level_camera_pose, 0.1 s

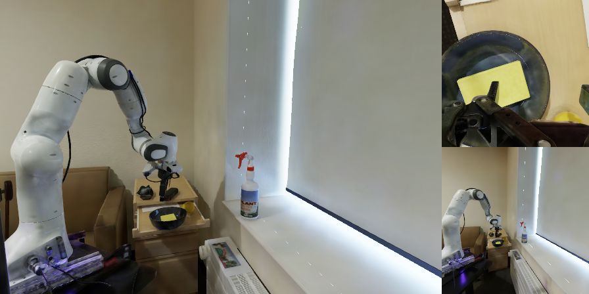R -297 416 1202, -17 96 22, -8 -23 97, 87. Camera 479, 0 13 99, 100 -1 0
R426604550483596522492477597087

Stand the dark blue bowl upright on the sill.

R433603545485595526486471595088
